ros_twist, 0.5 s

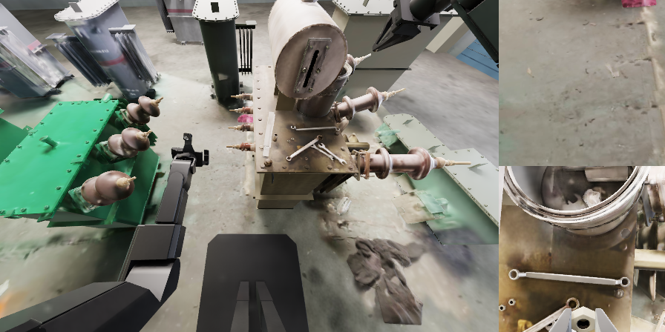R 727 -349 326, 44 12 -89, 7 -99 -10, 12. L 601 278 -26, 83 12 -55, 3 -99 -16, 99. Base. Camera 219 26 497, 51 0 -86, 0 -100 1

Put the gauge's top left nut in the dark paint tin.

right_twist: {linear: {x: 0.000, y: 0.000, z: 0.000}, angular: {x: 0.00, y: 0.00, z: 0.00}}
right_gripper: {position: 0.000}
left_twist: {linear: {x: 0.000, y: 0.000, z: 0.000}, angular: {x: 0.00, y: 0.00, z: 0.00}}
left_gripper: {position: 0.099}
cmd_vel: {linear: {x: 0.050, y: 0.000}, angular: {z: 0.000}}
